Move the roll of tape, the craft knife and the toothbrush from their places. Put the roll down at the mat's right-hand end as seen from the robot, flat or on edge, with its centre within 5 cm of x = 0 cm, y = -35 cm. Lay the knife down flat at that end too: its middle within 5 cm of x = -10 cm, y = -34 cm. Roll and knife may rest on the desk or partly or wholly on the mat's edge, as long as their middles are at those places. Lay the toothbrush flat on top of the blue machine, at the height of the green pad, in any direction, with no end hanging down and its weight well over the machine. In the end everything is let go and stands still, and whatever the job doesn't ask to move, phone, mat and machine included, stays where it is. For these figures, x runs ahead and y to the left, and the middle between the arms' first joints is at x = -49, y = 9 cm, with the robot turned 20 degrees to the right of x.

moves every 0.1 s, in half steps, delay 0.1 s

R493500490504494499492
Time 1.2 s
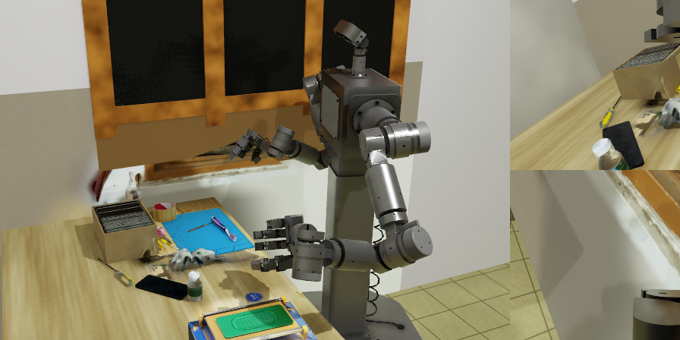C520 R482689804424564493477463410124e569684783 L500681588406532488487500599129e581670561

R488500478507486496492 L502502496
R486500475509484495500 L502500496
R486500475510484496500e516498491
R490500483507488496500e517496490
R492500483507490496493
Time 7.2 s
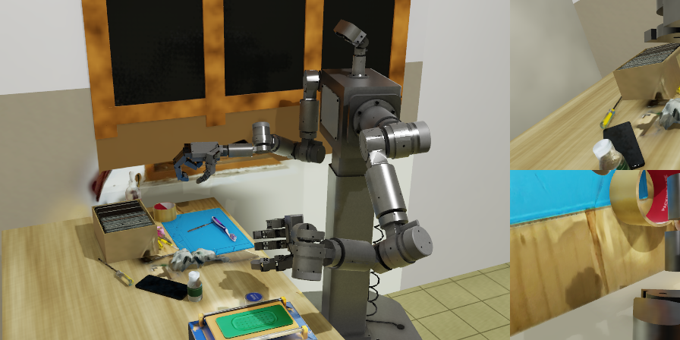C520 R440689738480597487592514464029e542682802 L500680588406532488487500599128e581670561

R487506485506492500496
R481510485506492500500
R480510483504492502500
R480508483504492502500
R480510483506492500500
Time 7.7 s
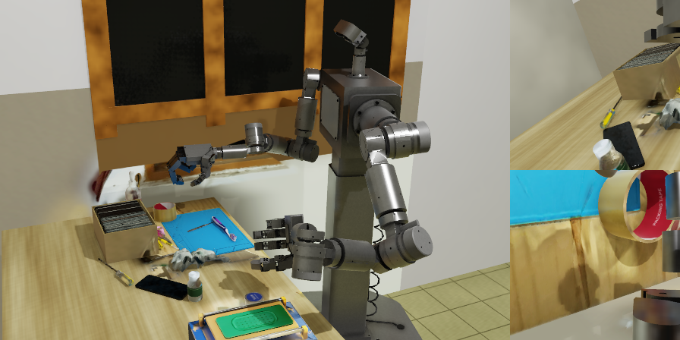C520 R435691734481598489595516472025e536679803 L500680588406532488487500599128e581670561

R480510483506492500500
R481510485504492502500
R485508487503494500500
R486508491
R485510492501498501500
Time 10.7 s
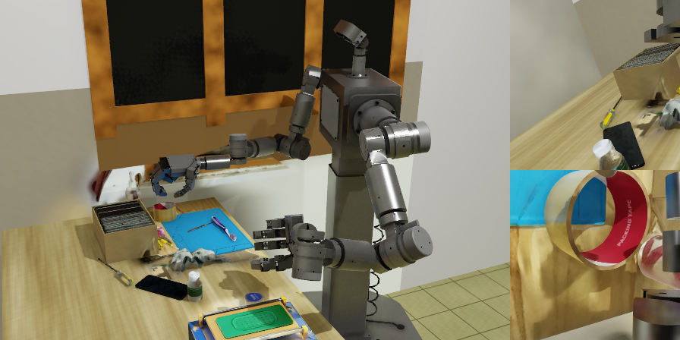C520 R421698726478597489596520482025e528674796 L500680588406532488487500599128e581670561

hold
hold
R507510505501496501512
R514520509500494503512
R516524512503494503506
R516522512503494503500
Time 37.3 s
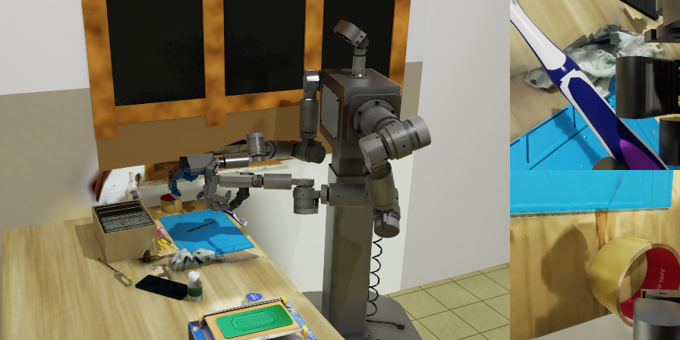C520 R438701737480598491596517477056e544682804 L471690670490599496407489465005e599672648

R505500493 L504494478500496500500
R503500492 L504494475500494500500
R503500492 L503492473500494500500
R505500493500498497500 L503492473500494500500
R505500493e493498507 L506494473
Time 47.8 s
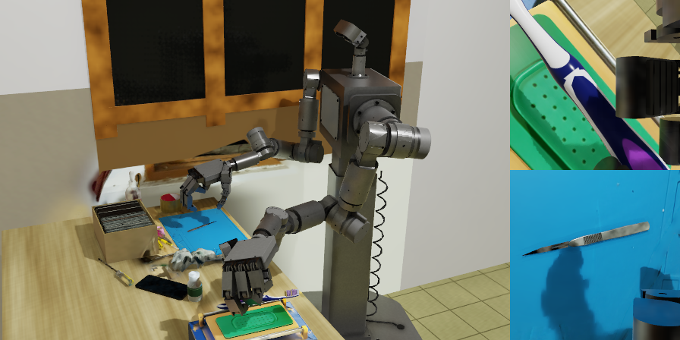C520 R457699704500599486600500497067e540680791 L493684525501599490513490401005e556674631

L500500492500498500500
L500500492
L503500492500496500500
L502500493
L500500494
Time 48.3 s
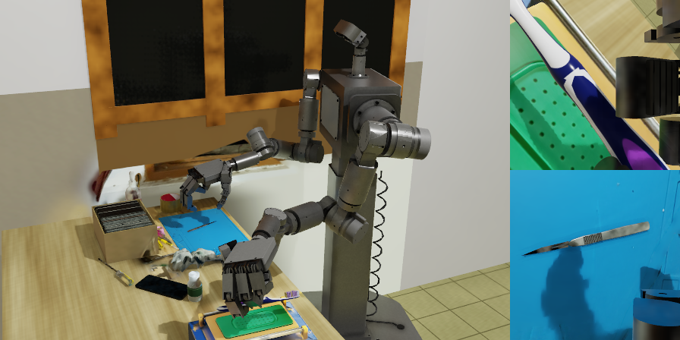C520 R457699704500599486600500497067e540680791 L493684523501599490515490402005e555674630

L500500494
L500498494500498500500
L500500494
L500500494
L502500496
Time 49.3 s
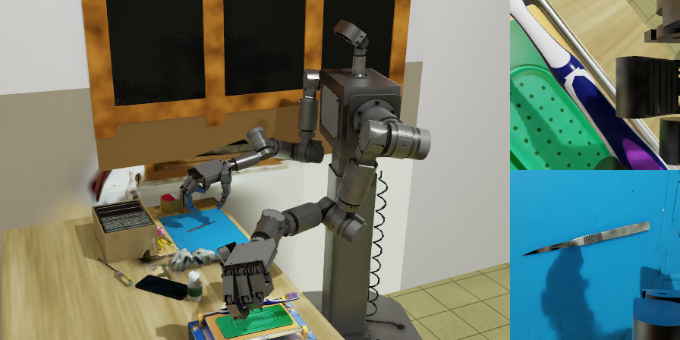C520 R457699704500599486600500497067e540680791 L494684520502599490517490402005e554673628

L500500497
hold
hold
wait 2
L499512501
L496522504
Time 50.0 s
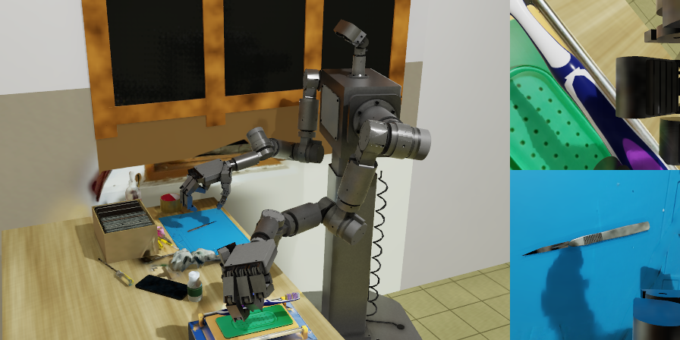C520 R457699704500599486600500497067e540680791 L493684519501599490518490402005e554674627

L496526504
L496522504
L498524504
L498526504
L500520503
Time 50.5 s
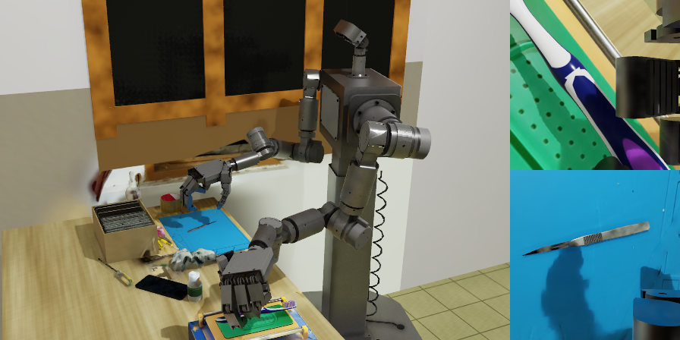C520 R457699704500599486600500497067e540680791 L492691521501600490518490402005e557676625

L500514500
L500514500
L500508500
L500502500
L500500500500500500510
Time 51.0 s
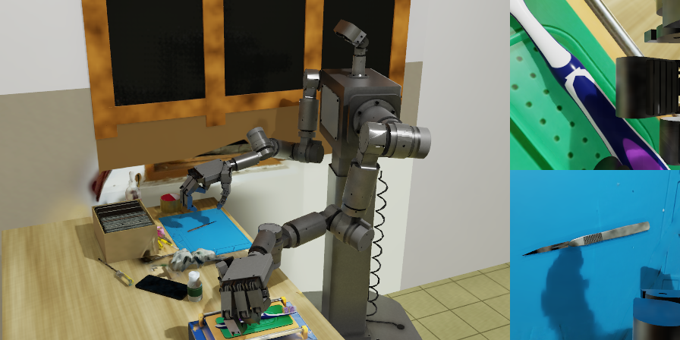C520 R457699704500599486600500497067e540680791 L492694521501599490518490402005e559677623

L501500499500500500510
L500498500500500500517
L500498500500500500514
L500492500500500500516
L500486500500500500512
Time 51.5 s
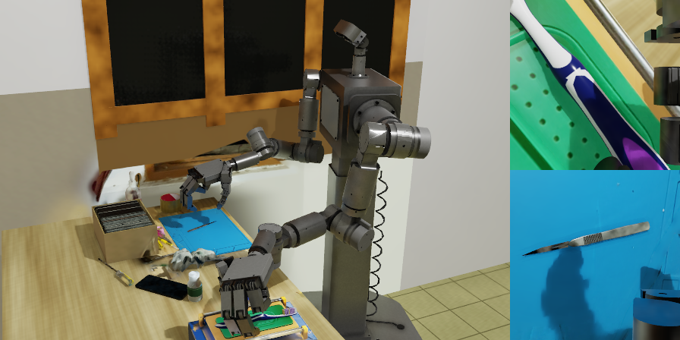C520 R457699704500599486600500497067e540680791 L492694521502599490518490402024e559677623

L500478500500500500510
L500472500500500500506
L497470500
L497472500
L499472501
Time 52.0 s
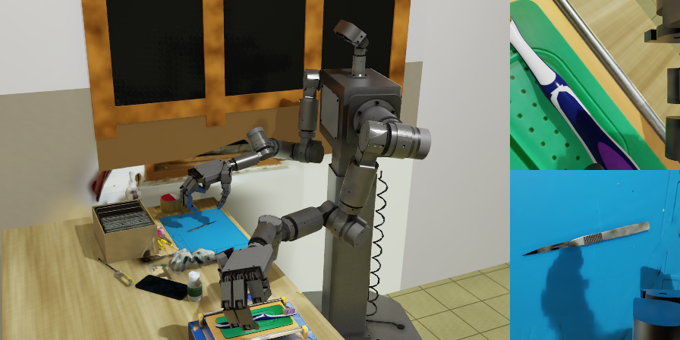C520 R457699704500599486600500497067e540680791 L492687521502599489518489402035e556675626

L500482500
L500482500
L500476500
L499470501
L499470501
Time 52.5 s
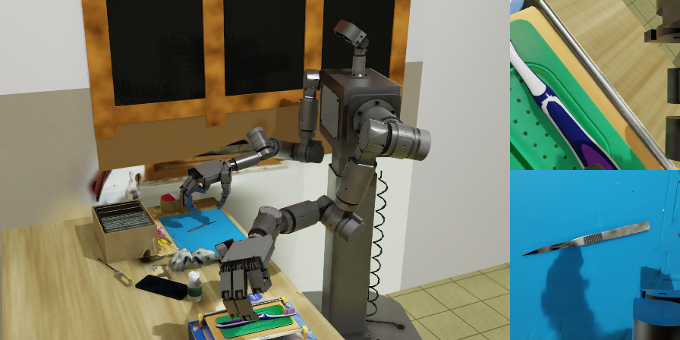C520 R457699704500599486600500497067e540680791 L492681521502599489518489402036e552672628

L500470500
L499472499
L497482500
L499494501
hold
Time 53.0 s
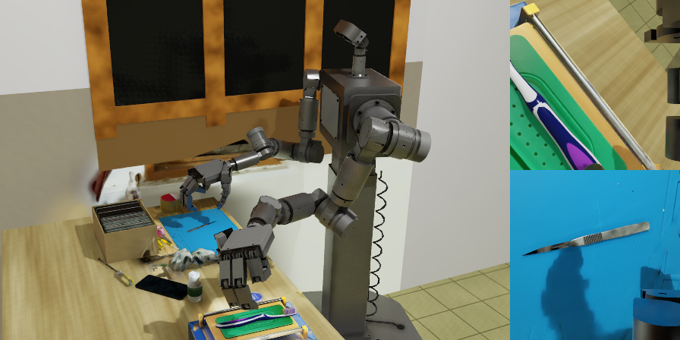C520 R457699704500599486600500497067e540680792 L492675521502599490518489402036e548668630

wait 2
R511504503499498499500
R522510507494496497500
R524514508494494497500
R525514510496494496500
R525514510496494496500
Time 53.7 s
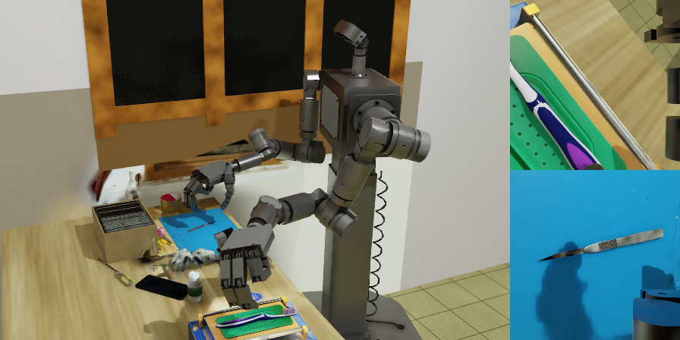C520 R460701706503598483600497500067e542681795 L492675521502599490518489402036e548668631

R524512508496494496500
R524514508496496496500
R524514508494496497500
R524514508494494497500
R524514508496494496500
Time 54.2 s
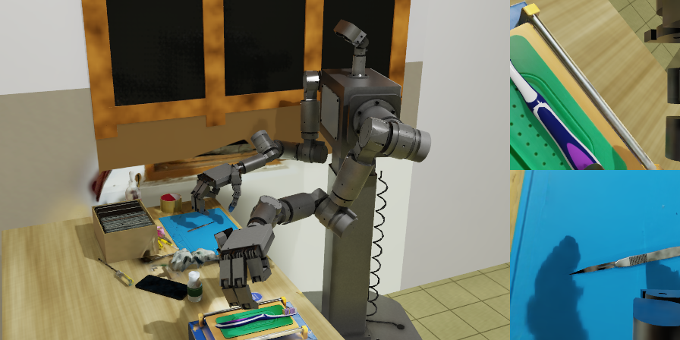C520 R467704708507597478600494505067e545683802 L492675521502599490518489402036e548668631

R524514508496496496500
R524514508496496496500
R524514508496494496500
R522514510494494497500
R524514511494494497500
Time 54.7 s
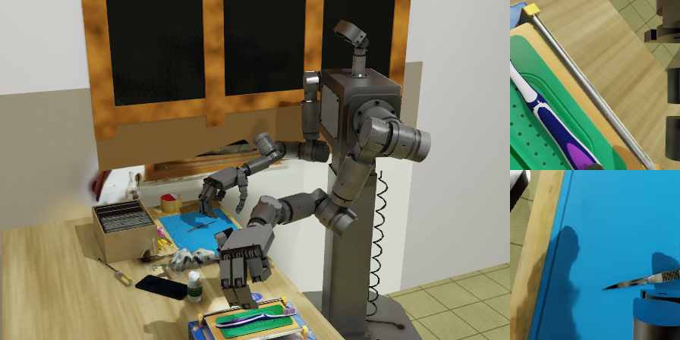C520 R473707709512596475599490511067e548684808 L492675521502599490518489402036e548668631

R521514508496496496500
R511518503
R506526503
R504530502
R504528502500498500500
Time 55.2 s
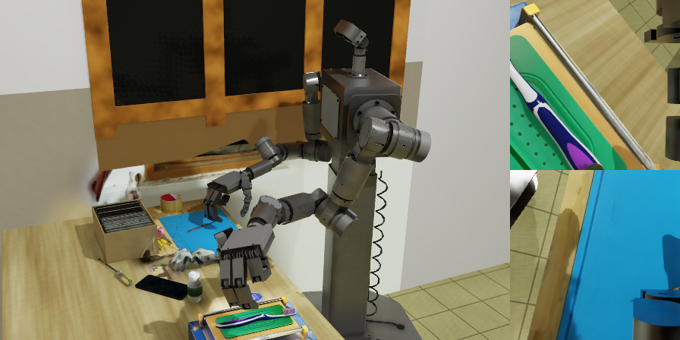C520 R477712711515595472598489513067e551685811 L492675521502599490518489402036e548668631

R501520501
R497514503
R491508508
R488502514
R485500519
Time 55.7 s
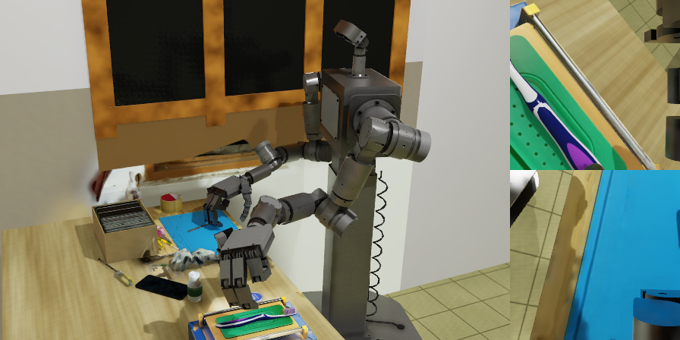C520 R476716712515595472598489514067e553685811 L492675521502599490518489402036e548668631

R483500520
R483500520
R485500522
R483502520
R481500517
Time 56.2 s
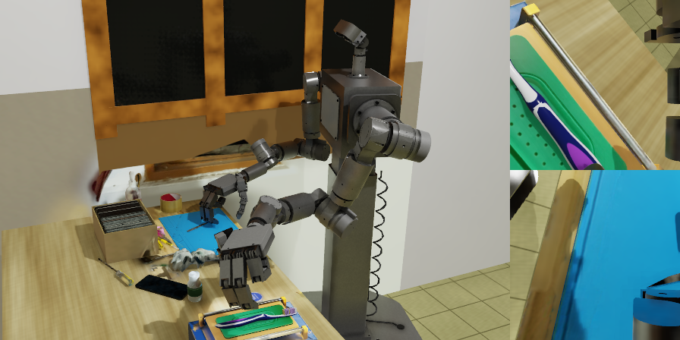C520 R472716717515595472598489514067e549684816 L492675521502599490518489402036e548668631

R481500517
R481500520
R481500517
R479500516
R478500517
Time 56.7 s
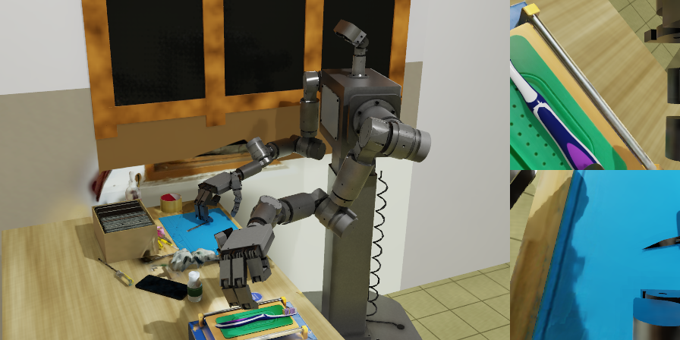C520 R467716722515595472598489514067e545682820 L492675521502599490518489402036e548668631

R478500517
R479500516
R481500515
R481500515
R481498515
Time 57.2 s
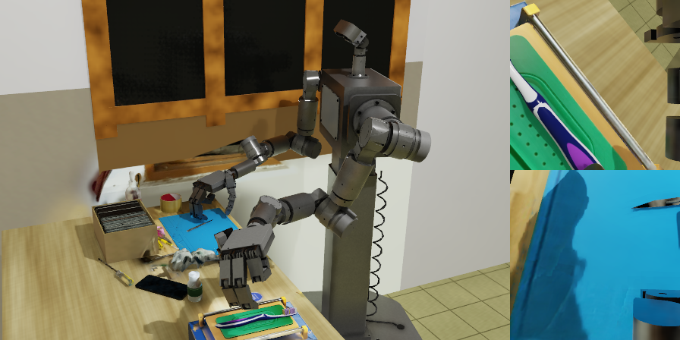C520 R462716726515595472598489514067e541679823 L492675521502599490518489402036e548668631

R491488508
R500476500
R501482499
R496484496501502501500
R489480491501506501500
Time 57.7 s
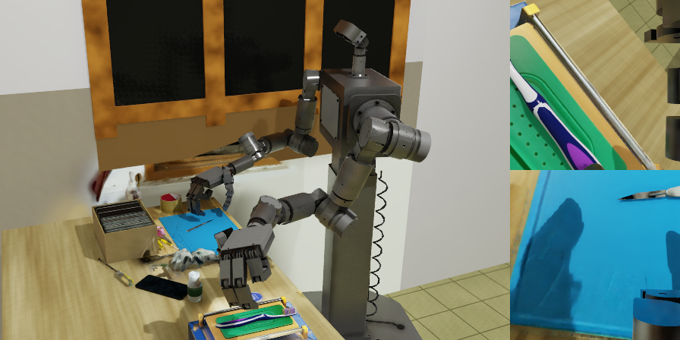C520 R460713727515595472598489513067e538677824 L492675521502599490518489402036e548668631

R486478491501508501500
R488476489503506503500e481494488
R488476489504506502500e479492489
R485476492506506503500
R492484494
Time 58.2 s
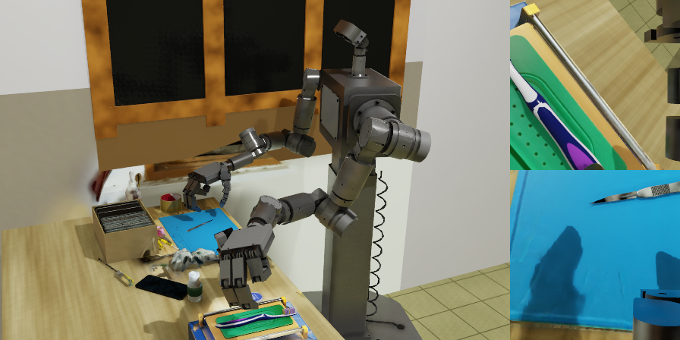C520 R457707725512596475599490507067e535677821 L492675521502599490518489402036e548668631

R488490489501506501500
R481492488503510503500
R478488485504510504500
R478490485506510503500
R480488483506510503500
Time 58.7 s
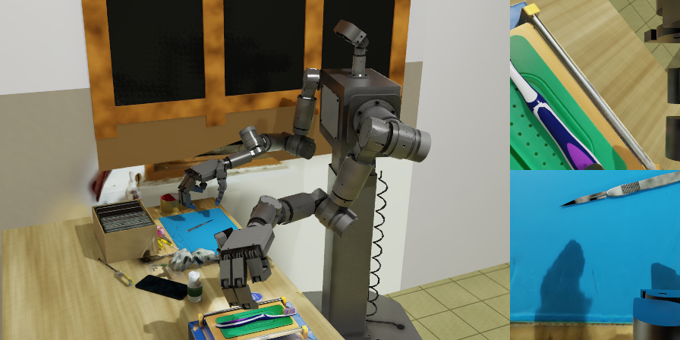C520 R453704722507597477600492500067e534678814 L492675521502599490518489402036e548668631

R481490485504510504500
R484492488503508503500
R490494492e492496485
R490494495503504500500
R488494492504506502500
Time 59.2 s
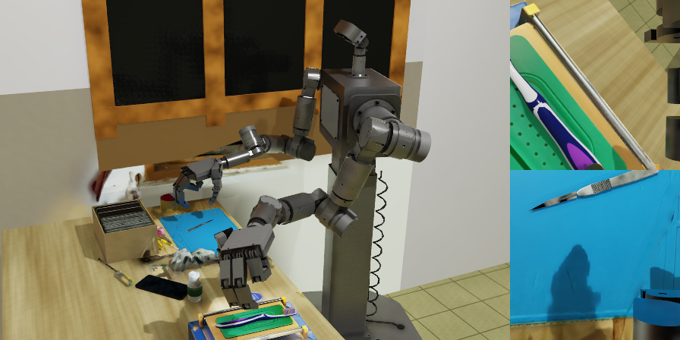C520 R448702719504598479600495493067e534678806 L492675521502599490518489402036e548668631

R486492491503506503500
R489494491503504503500
R490496492503504503500
R490496492501504501500
R492496494501504501500
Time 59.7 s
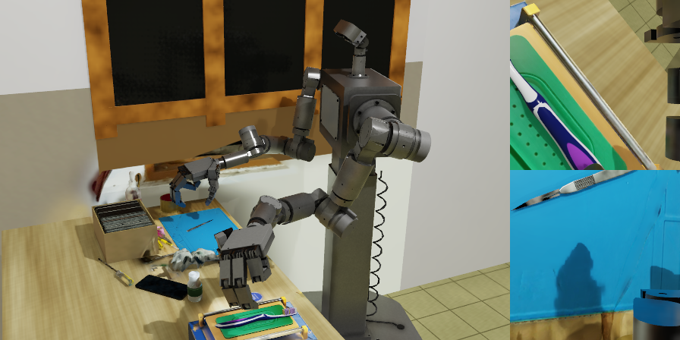C520 R446701717501598482599497489067e533677800 L492675521502599490518489402036e548668631

R493496495
R493496495501504501500
R492496497
R494498497501502501500
R494498497
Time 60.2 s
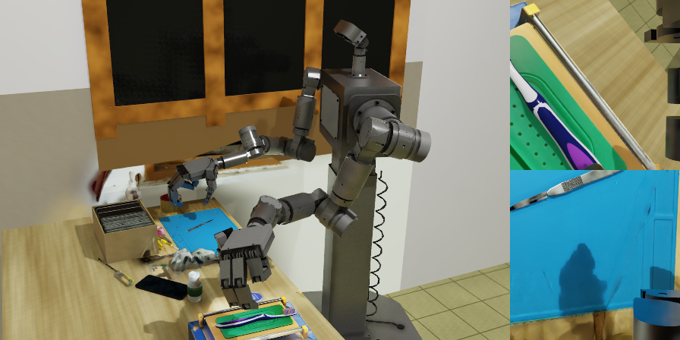C520 R444700716499599483599498486067e533677797 L492675521502599490518489402036e548668631

R494496497501502499500
R497498497501504499500
R497498497
R494498497
R496498498501502501500
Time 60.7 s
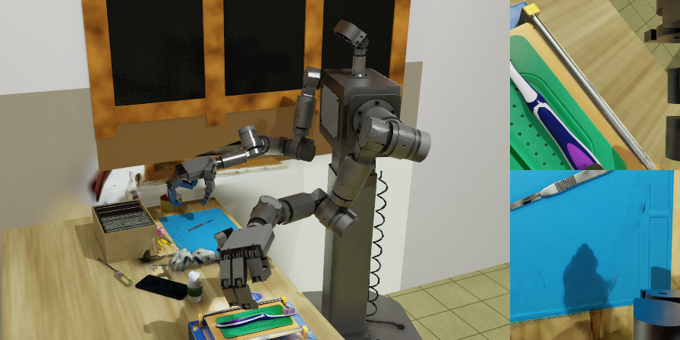C520 R443699715499599484599498484067e532676794 L492675521502599490518489402036e548668631

R497498497
R497498497
R496498498501502501500
R496498498
R497498497
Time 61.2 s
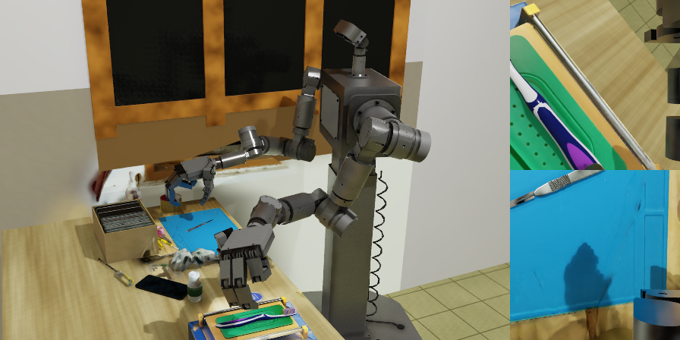C520 R442699714498599485598500482067e532676793 L492675521502599490518489402036e548668631

R496498498
hold
hold
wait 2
R511504501500498500500
R524508500499494499500
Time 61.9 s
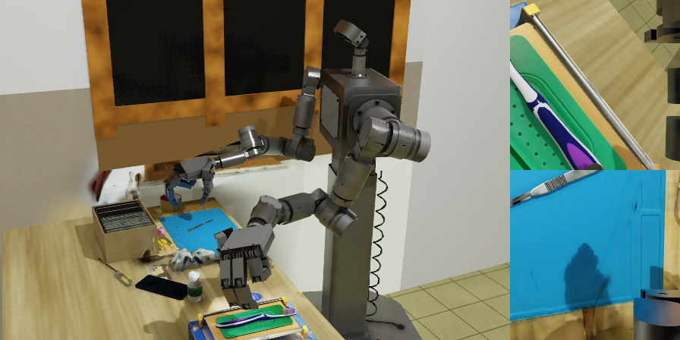C520 R441699714497599485598500482067e532676793 L492675521502599490518489402036e548668631

R527510500497492497500
R525510501496492496500
R527510500494492497500
R528510501496492498500
R528510501497490497500
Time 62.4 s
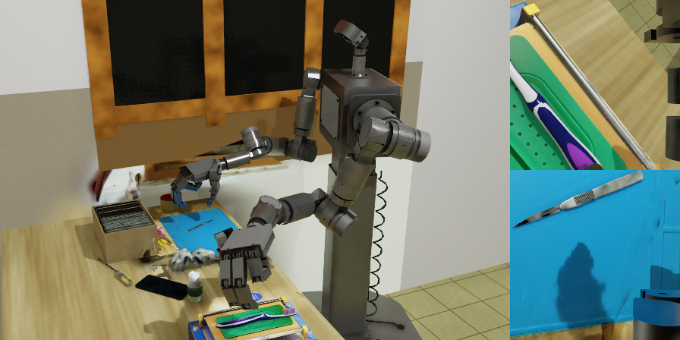C520 R448701714501598482599497489067e534678798 L492675521502599490518489402036e548668631

R517508501499494499500
R517508501499494499500
R524508500497492497500
R527510500497492497500
R528510501497492497500
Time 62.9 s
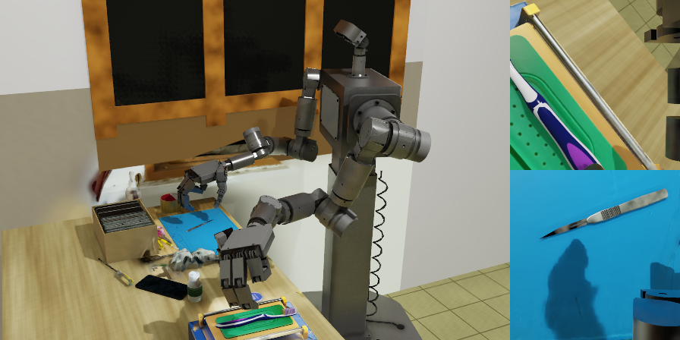C520 R454703714504598480600495496067e536679804 L492675521502599490518489402036e548668631

R525508501497492497500
R525510501496490498500
R528510501496490498500
R518508502497494497500
R518506502497494497500
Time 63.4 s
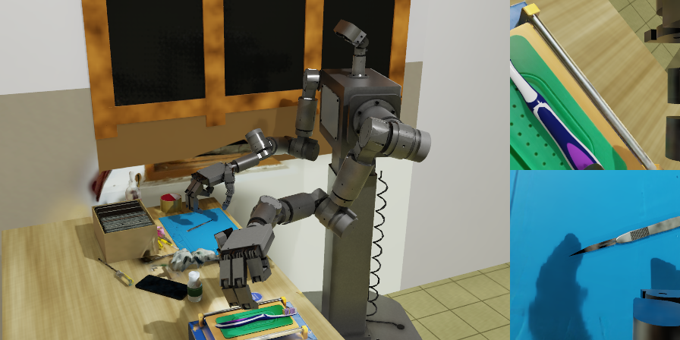C520 R461705714508597477600493504067e538680810 L492675521502599490518489402036e548668631

R524508500497492497500
R527510500497492497500
R527510500497492497500
R528510501497492497500
R527508503496490498500
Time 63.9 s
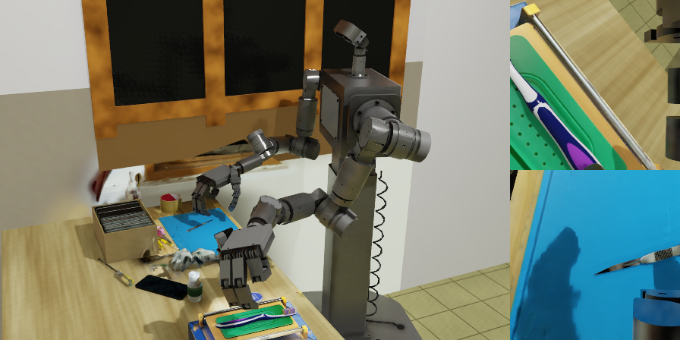C520 R467707714512596476599490511068e539680814 L492675521502599490518489402036e548668631

R525510501496490498500
R517508501499494499500
R511514501
R511522501499496499500
R511524501
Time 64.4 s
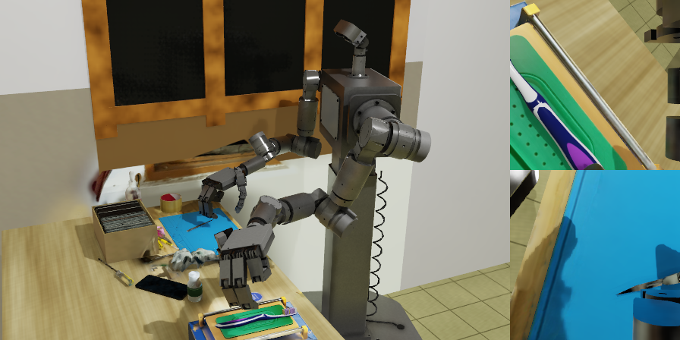C520 R472710714515595474598489518068e541680818 L492675521502599490518489402036e548668631

R511524501499496499500e520508498
R510524499
R507520499
R503518500
R496510504
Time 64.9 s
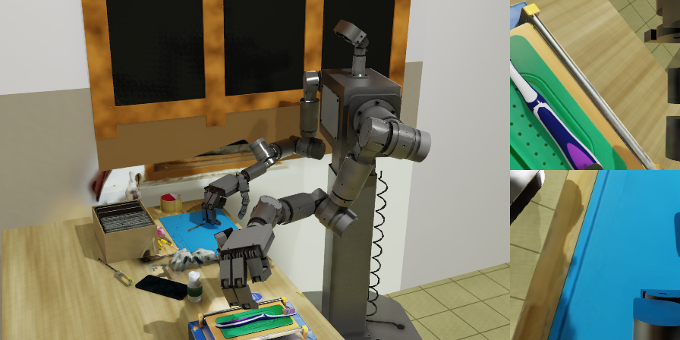C520 R475716714517595474597488520068e545682818 L492675521502599490518489402036e548668631

R491502508
R490502509
R490502509
R491500508
R491500508
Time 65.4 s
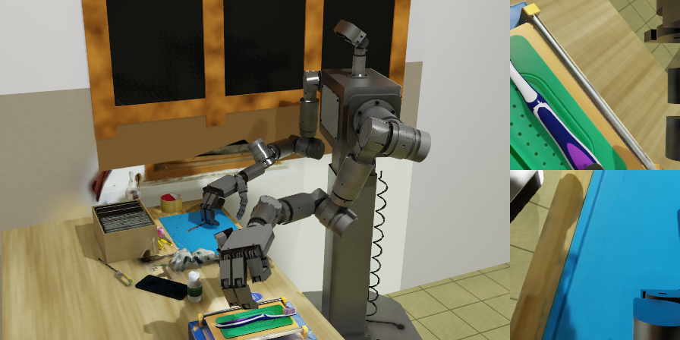C520 R473717715517595473597488520067e544681819 L492675521502599490518489402036e548668631

R493500507
R494500508
R494500508
R494500505
R494500505
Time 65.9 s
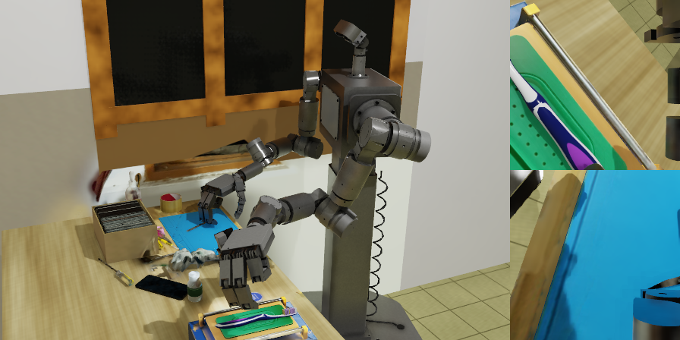C520 R471717717517595473597488520067e543681820 L492675521502599490518489402036e548668631

R496502504
R497502503
R497500503
R497500506
R497500506
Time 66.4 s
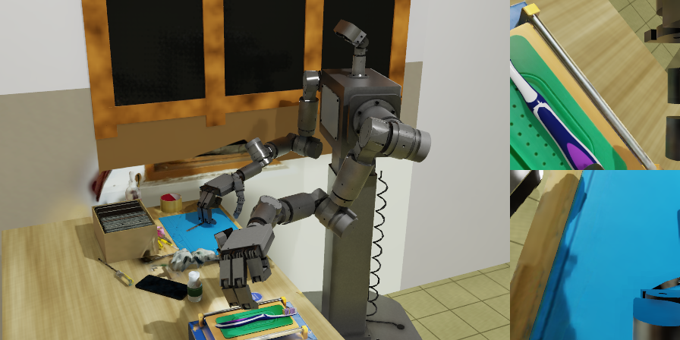C520 R470717718517595473597488520067e542680821 L492675521502599490518489402036e548668631

R496500504
R496500504
R496502504
R496502504
R496500504
